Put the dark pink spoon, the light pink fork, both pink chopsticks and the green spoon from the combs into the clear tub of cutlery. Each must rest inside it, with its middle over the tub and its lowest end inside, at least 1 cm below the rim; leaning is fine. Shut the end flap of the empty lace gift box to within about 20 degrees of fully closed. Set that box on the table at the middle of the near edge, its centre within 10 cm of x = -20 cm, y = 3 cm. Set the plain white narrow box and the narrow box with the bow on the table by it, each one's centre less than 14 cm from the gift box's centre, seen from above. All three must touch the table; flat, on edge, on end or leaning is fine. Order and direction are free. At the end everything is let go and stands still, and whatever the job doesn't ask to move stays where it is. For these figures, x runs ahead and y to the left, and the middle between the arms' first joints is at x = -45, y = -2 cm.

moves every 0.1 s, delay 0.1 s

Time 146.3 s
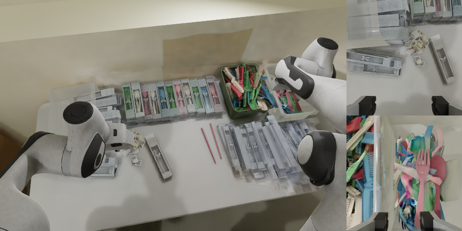C562 R622719395498600500599502514050e596624287 L450704321500600503599500513061e430601216

R418506466500503498500 L571568530497483498500
R430508470501503498500 L572565532497483498500
R442506474501503497500 L572565533498483498500
R467502483501503497500 L568568532498483499500
R486500491501503497500 L565571531498483499500
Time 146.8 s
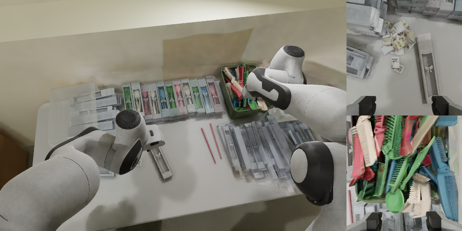C562 R593721385497600498599503513049e587616281 L475727328499600501594501533061e437600247

R500499498502502497500 L549571525498488499500
R505500502502502497500 L535570520499493498500
R506500503502502497500 L518551516500497499500
R505501504502502497500 L508531512
R505501503501501497500 L503512510
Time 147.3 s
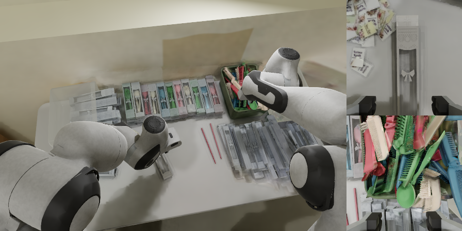C562 R593721384497600499599503511049e586615279 L487749332500600498591501542061e443609272

R503501502 L503501509
R502501501 L503497507
L503497506
L502498504
L501499502
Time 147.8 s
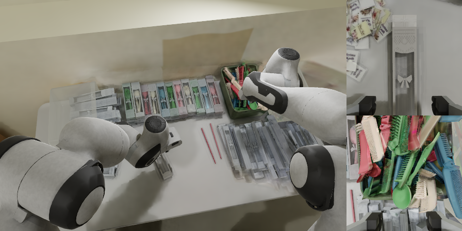C562 R594721384500600499599500511049e586615279 L488749334500600500591500542061e443611275

hold
hold
hold
hold
hold
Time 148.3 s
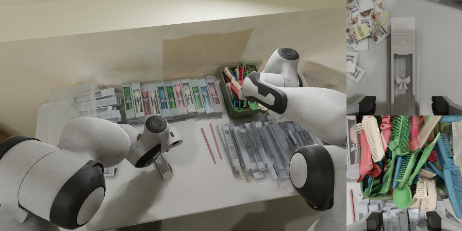C562 R593721384500600499599500511049e586615279 L488749334500600500590500543061e444611275

hold
R499510501 L498509502
R499518501 L496517506
R498526502 L495525509
R498531502500501500500 L495531511
R499531502 L498535509
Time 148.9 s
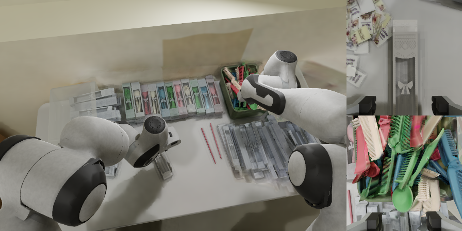C562 R593726384500600499599500511049e586616281 L486752336499600501591500542061e444613278

R500528502 L501536508
R500521502 L504532506
R501515502 L505527505
R500508502 L505519504
R500503502 L504512505
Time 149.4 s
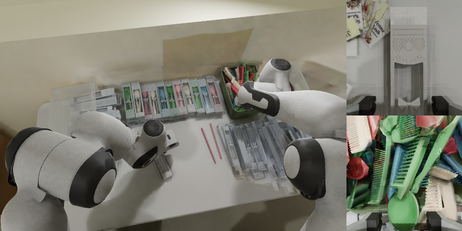C562 R593734384500600499599500511049e586620285 L485761336500600500591500542061e446617284

R500501502 L503507505
R500500502 L502505505
R501501502 L502506504
R501502502 L502507503
R501502502 L502507503
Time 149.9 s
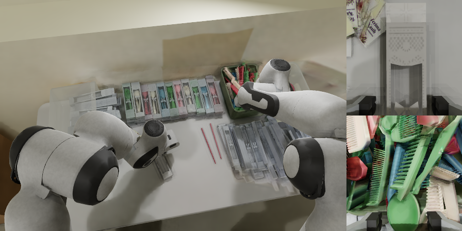C562 R593734384500600499599500510049e586620285 L486762337500600501591500543061e447619285

R500502502 L502507502
R500502502500500500495 L502505502499500499495
R500502502500500500495 L501504502499500499495
R500501502500500500495 L501503501500500500495
R500501502500500500495 L501502501500500500495
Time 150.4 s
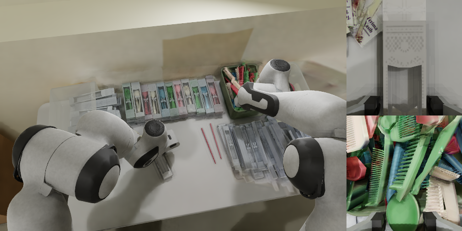C562 R593735384500600499599500510041e586620285 L486763337500600500590500543053e447620286

R500500502500500500495 L500501500500500500495
R500500502500500500495 L500501500500500500495
R500500501500500500495 L500500500500500500495
R500500501500500500495 L500500500500500500495
R500500501500500500495 L500500500500500500495
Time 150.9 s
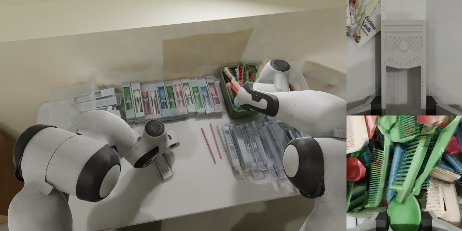C562 R593735384500600499599500510032e586620285 L486764337500600500590500543040e447620287

R500500501500500500495 L500500500500500500495
R500500501500500500495 L500500500500500500495
R500500501500500500509 L500500500500500500509
hold
hold
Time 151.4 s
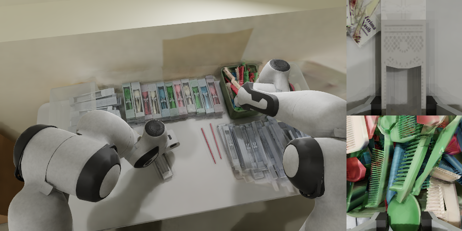C562 R593735384500600499599500510032e586620285 L486764337500600500590500543040e447620286

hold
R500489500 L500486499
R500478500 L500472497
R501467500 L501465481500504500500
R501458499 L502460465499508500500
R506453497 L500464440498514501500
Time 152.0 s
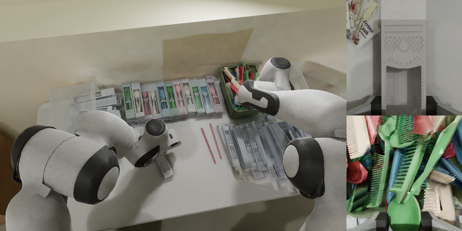C562 R593731386500600500599500510032e586619284 L489760337501600502591498541040e447617283

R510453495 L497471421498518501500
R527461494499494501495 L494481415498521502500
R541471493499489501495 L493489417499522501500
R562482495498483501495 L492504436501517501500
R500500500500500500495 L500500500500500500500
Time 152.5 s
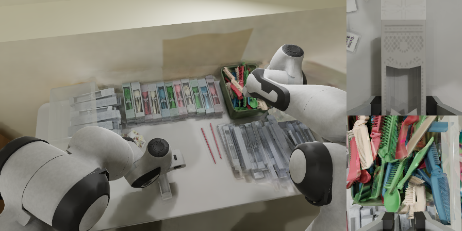C562 R603718388501600501599498517022e587616281 L491756311501600499598500519040e446610273

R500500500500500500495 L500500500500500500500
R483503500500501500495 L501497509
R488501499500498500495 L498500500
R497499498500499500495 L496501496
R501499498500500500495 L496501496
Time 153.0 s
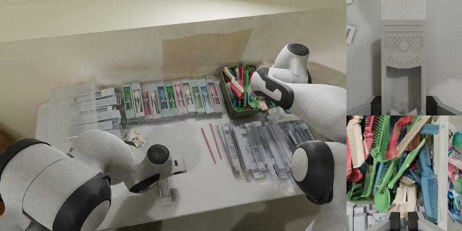C562 R603719389502600501599498517002e588617281 L492756312502600501598498520040e447610272

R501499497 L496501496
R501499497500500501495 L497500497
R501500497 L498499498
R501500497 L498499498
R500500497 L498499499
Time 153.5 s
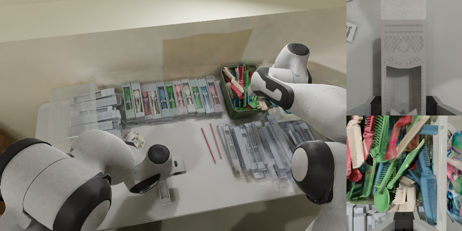C562 R603719389502600501599498516000e588617281 L491756311500600499598500519040e447610272

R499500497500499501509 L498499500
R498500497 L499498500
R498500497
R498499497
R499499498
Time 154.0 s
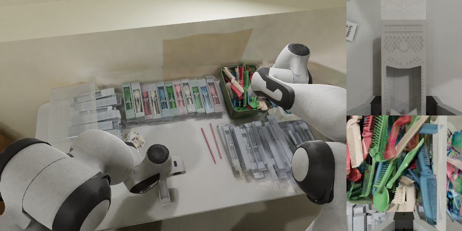C562 R603719388502600501599498517000e589617281 L491756311501600499598500519040e447610272

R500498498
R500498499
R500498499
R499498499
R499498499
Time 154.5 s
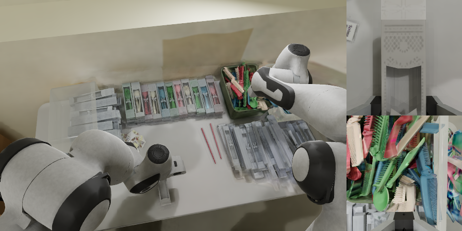C562 R603719388501600501598498518000e589617281 L491756311501600499598500519040e447610272

R499498499
hold
hold
hold
hold
hold
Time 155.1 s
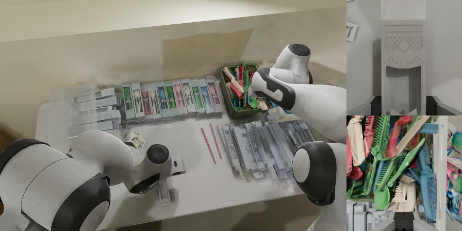C562 R603718388501600501598498518000e589616280 L491756311501600499598499519040e447610272

hold
hold
R489503498500503501540 L496503492500502501500
R478506496500505501540 L493505483499503501500
R469508494499507501536 L491512478499504502500
R463509493499508501514 L491516478500505501500
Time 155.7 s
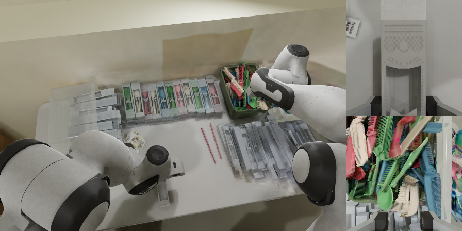C562 R600720387500600501599500515044e588616281 L489757307499600497598501518040e447610272

R472505495499506500500 L495518486501505500500
R484502497500505500500 L498519493502503500500
R495499498500504499500 L501519498
R500498499500503499500 L504519500
R501498499 L505519501
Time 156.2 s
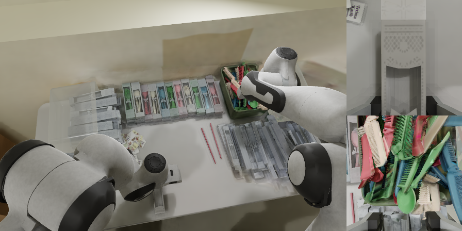C562 R592721387499600501599501512047e586616281 L486760303498600498599503515040e450610271

L505517501
L505515503
L505513504
L506512504501500499520
L506512504501500499520
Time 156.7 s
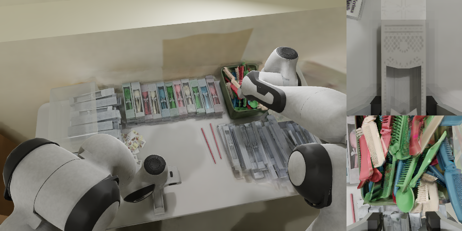C562 R593721386500600501600500510047e586616280 L486761303498600498599503515047e451611273

L506512504501500499514
L505511503
L504510502
L503506501
L502502500
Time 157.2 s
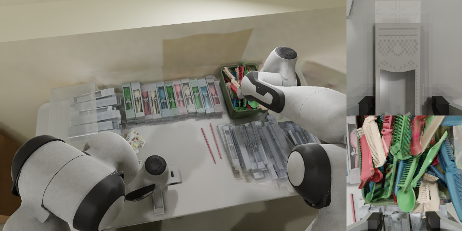C562 R592721386500600501600500510047e585616280 L487765304499600498599502515061e453613275

hold
L500500500
hold
hold
L500499500
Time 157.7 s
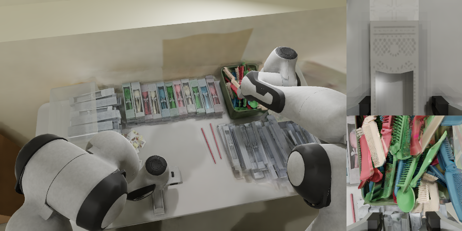C562 R593721386500600501600500510047e585616280 L487765304499600499599502514061e454614276

L499498499
L499497499
L499496498
L498496498
L498495498
L498494498
L498494498
R501508499500500497500 L496486497
R502516498501500494500 L494479497
R503523497501500491500 L494466497
R503529498502500490500 L492453498
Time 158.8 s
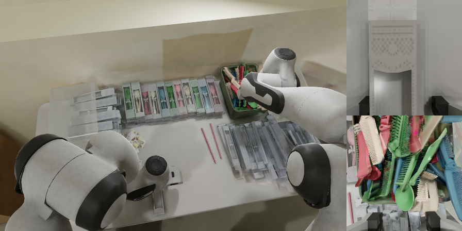C562 R593723385504600499599496510047e585616281 L489764304500600498599500514061e452613275

R501531501502500493500 L490452501499508500500
R500532504502500496500 L487456503499518499500
R501528506502500498500 L483468504498528499500
R502524507502500498500 L481480503497534498500
R502517507 L481488503496537497500
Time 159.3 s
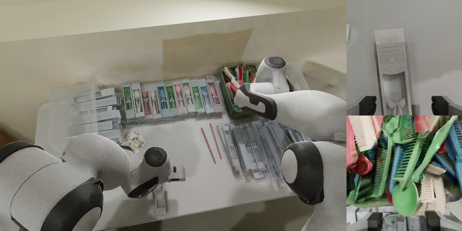C562 R593731383509600499599491510047e584618283 L490753308503600497600497493061e443608270

R501511507 L482492504496539497500
R500508507 L484494505495540497500
R500506508 L486496506495540497500
R500508507 L490497507494540496500
R500508505 L492498508493540495500
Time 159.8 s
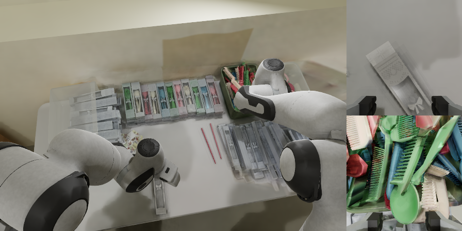C562 R593733384510599501599490510047e584619284 L486751312505600493584492446061e437607271

R501506504 L493499508493540495500
R501503504 L493499508492540495500
R501501504501500500495 L493500508492540495500
R501500504501500500495 L493500508493541495500
R501500503500500500495 L492499508493540495500
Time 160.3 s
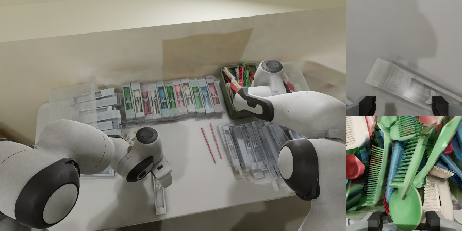C562 R593734384510599501599489510037e583620285 L485751317505599485548484414061e432610276

R501501502500500500495 L492499507494540495500
R500501501500500500495 L493499503495529496500
R500501501500500500495 L494499500496518498500
R500501500500500500495 L495498496496510499500
R500501500500500500495 L494497494497507500500
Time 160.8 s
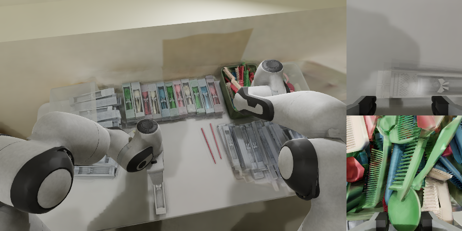C562 R594734385511599502599489510032e584620285 L484752320505598480519480404061e428612280

R500501500500500500495 L494497493497505501500
R500501500500500500509 L493496494497505501500
L493497495498503501500
L495497497
L496498498
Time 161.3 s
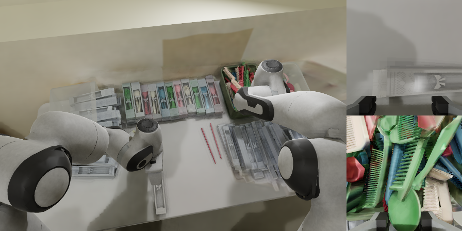C562 R594734385511599502599489510032e583620285 L483751319504597478515477404061e427612280

L498498498
L499498497
L499498498
L499499498
L498499498
L498499498
L499498499
L499498500
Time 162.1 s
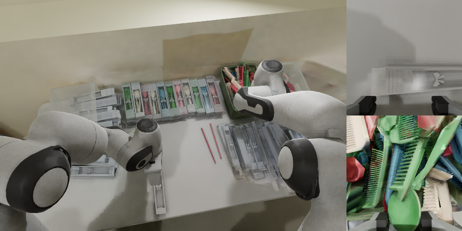C562 R594734385511599502599489510032e583620285 L483751319503597477514477404061e427612280

hold
hold
hold
hold
L502501500
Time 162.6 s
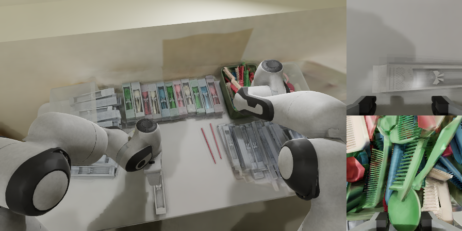C562 R594734385511599502599489510032e583620285 L482751319503597478515478404061e427611279

L502501500
L502501500
L502501500
R500498500 L509509502500503499500
R500495500 L516518505500505499500
R500492500 L515518506500505499500
R500489500 L512516507499504498500
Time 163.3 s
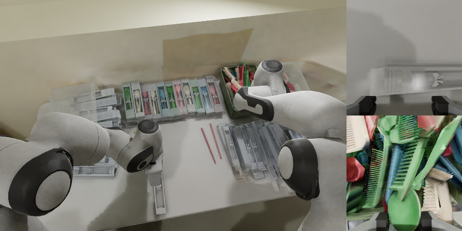C562 R594734385511599502599489510032e583620285 L484751318502598478514478403061e428611279

R500489500 L508513507499503498500
R500489500 L503511508
R500489500 L501511508
R500489500 L501510508
R500489500 L502509506
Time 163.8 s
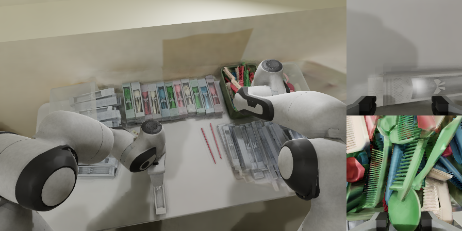C562 R594734385511599502599489510032e583620285 L486753319502597478511478403061e429613282

R500490499 L503507503
R500491499 L503505501
R500493498 L501502500
R500495498
R500499498 L498497500
